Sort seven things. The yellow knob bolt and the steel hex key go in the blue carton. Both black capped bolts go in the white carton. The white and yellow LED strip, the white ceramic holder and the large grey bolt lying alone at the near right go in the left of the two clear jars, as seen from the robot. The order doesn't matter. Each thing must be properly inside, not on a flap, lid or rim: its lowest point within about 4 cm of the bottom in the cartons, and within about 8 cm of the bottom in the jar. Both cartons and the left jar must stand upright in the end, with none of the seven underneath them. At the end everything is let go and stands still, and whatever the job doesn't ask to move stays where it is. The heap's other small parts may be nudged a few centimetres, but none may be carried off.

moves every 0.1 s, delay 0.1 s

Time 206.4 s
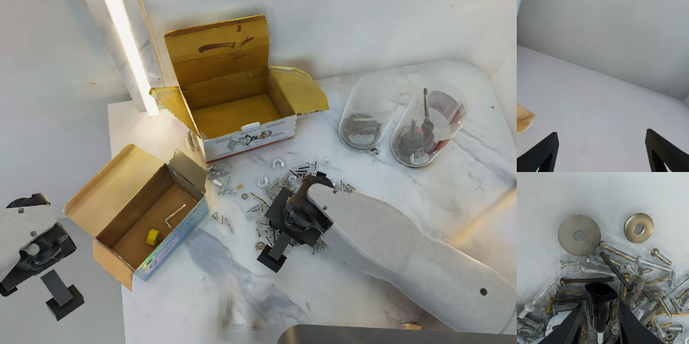C568 R509737314489599506416487553028e605694251 L404692287458591500431468436069e359584227

R500499503e503495508
R502498504
R501499503
hold
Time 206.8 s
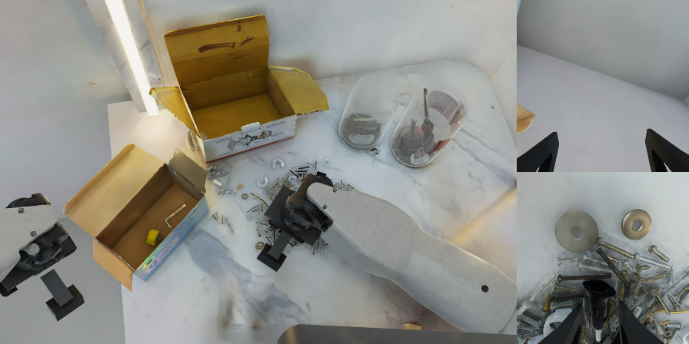C568 R509737315489599507416487553028e605693252 L404692287458591500431468436069e359584227

hold
hold
hold
hold
hold
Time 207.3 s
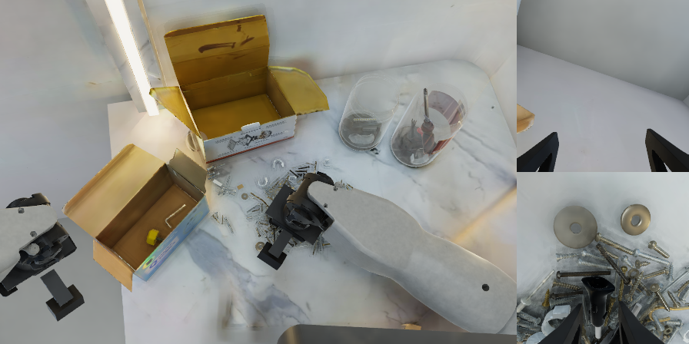C568 R510737316489599507417487553028e606693252 L404692287458591500431468436069e359584227

hold
R500501500499499499495
R500500500500499499495
R499500500500500500492
R500500499500500500492
R500500499500500500492
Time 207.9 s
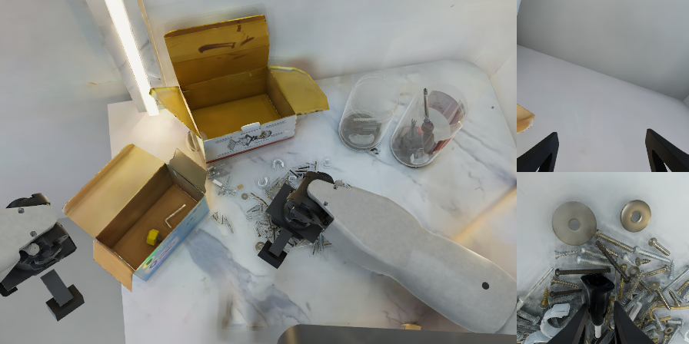C568 R510737316489599507417487554019e606692253 L404692287458591500431468436069e359584227

R500500499500500500493
R500500499500500500495
R500500500500500500495
R499477501504500506506
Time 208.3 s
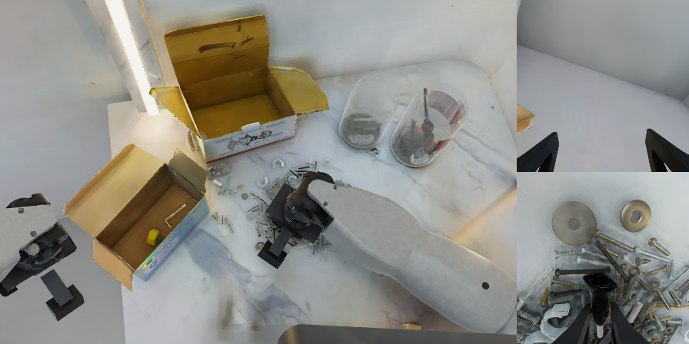C568 R510737316489599507417487554016e606692253 L404692287458591500431468436069e359584227

R499454501507500513500
R501464500506500510500
R505491499e511495501
R503506496e504497502
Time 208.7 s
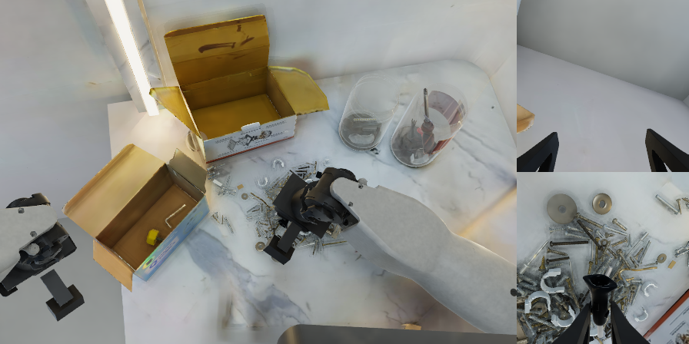C568 R510724317478596515419473552016e611691251 L404692287458591500431468436069e359584227

R500503497
R500499502
R500498503
hold
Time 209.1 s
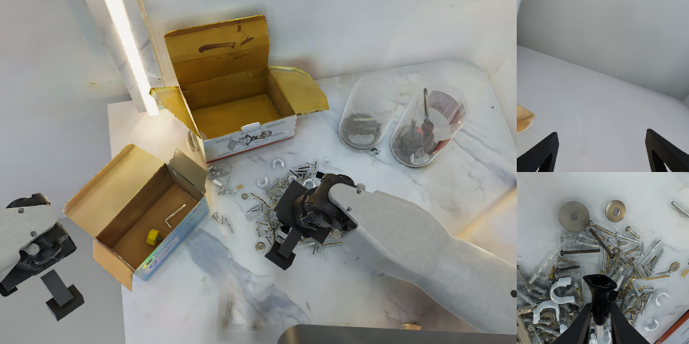C568 R510726316479597514418475552016e612690251 L404692287458591500431468436069e359584227

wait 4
R493488518500507502500
R486475536501514505500
R480466548504517507500
R477464548505516507500e475493528
